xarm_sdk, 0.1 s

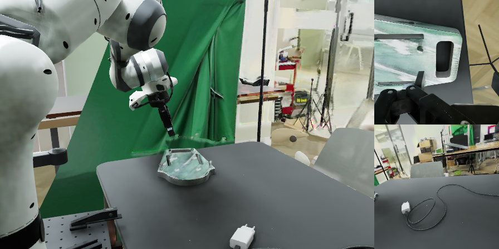R 433 659 97, 33 0 -94, 17 98 6, 88. Camera 132 -475 457, 29 92 -27, 95 -30 0
arm.set_servo_cartesian([433.3, 659.0, 96.7, 176.4, 18.9, 168.9])
arm.set_gripper_position(849)

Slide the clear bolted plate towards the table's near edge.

arm.set_servo_cartesian([439.8, 662.0, 86.1, 176.1, 19.1, 168.7])
arm.set_gripper_position(465)
